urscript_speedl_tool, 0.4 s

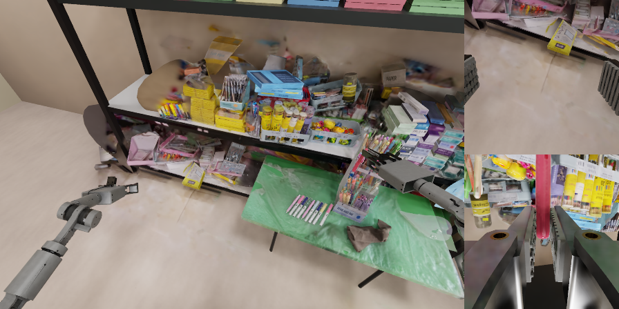R 487 567 571, -20 30 93, -97 9 -23, 10. L -443 726 553, 0 66 75, 100 -2 1, 81. Base. Camera 957, -1 71 71, 100 1 0

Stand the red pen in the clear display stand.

speedl(in_tool([0.125, -0.195, -0.074, 0.60, -0.13, 0.34]), a=5) # right
rq_move(255) # right
speedl(in_tool([0.000, 0.000, 0.000, 0.00, 0.00, 0.00]), a=5) # left
rq_move(0) # left
set_base([0.000, 0.000, 0.000])
